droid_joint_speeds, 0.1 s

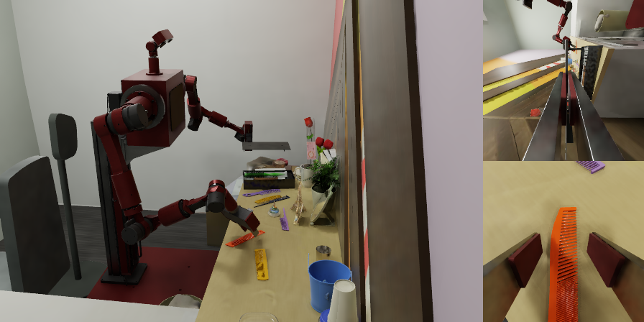R joints 108 -78 -80 -100 38 98 -48, 437 -300 29, 38 43 -82, 75 -66 0, 52. L joints -82 -43 97 -67 41 -95 28, 362 502 138, 14 -99 -1, -1 1 -100, 2. Camera 564 -1837 882, -10 93 -34, 99 10 0

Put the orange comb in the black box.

[0.00, 0.00, 0.00, 0.00, 0.00, 0.00, 0.00, 0.44, 0.00, 0.00, 0.00, 0.00, 0.00, 0.00, 0.00, 1.00]
